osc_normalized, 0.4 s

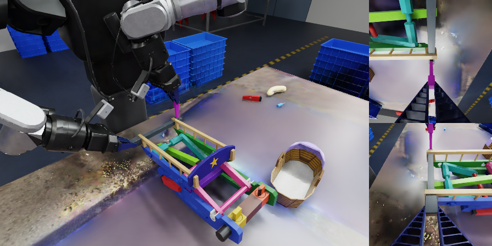R 226 -118 91, 6 86 -51, 99 2 14, 22. L 214 62 161, 13 29 -95, -99 -2 -14, 11. Camera 720 -321 550, -61 51 -60, 64 77 0

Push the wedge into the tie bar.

[0.000, 0.000, 0.000, 0.000, 0.000, 0.000, 1.00, -0.001, -0.001, -0.020, 0.001, 0.001, -0.001, 1.00]
